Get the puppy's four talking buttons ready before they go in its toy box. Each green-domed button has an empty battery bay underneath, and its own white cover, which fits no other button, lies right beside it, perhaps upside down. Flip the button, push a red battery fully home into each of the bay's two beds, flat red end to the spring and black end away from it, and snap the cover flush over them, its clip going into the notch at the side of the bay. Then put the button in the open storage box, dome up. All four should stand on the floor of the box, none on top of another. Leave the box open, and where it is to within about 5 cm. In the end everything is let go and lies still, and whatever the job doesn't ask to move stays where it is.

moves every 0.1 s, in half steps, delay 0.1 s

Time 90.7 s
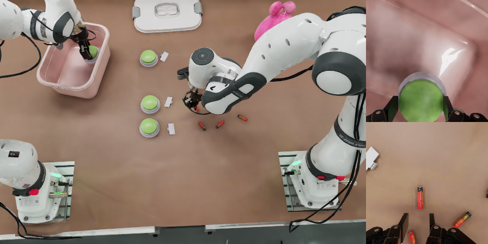C567 R515786386500600500592500540031e591638349 L395778448503600505477496597066e367642354

L509502524
L509502524
L509502524
L509504520
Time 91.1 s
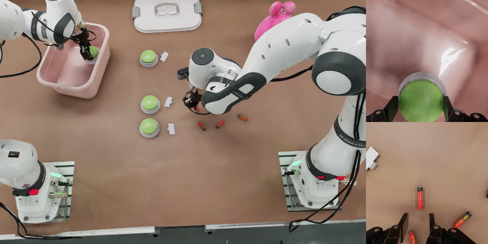C567 R515786386500600500592500540031e591638349 L396778449502600505477495597066e367642354

L509506514
L504510508
L500510504
L496506500
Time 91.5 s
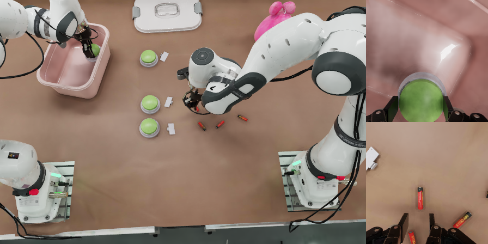C567 R515786386500600500592500540031e591638349 L397778452501600506477494597066e368643356

L496502498
L498496496
L500494496
L500494496
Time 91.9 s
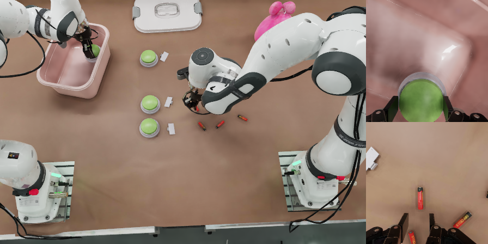C567 R515786386500600500592500540031e591638349 L397780452500600505477495597066e368644357

L500494496
L500494496
L500494496
L500494496
L500494496
L500506496
L498516496
L498540496
L498562496
L500570496
L500570502
L500560506
L500548508
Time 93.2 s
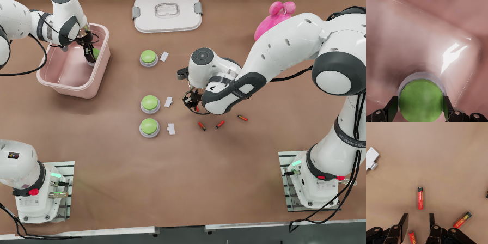C567 R515786386500600500592500540031e591638349 L397786450500600503477497597066e369646360

L502536508
L502530510
L504524510
L502522510
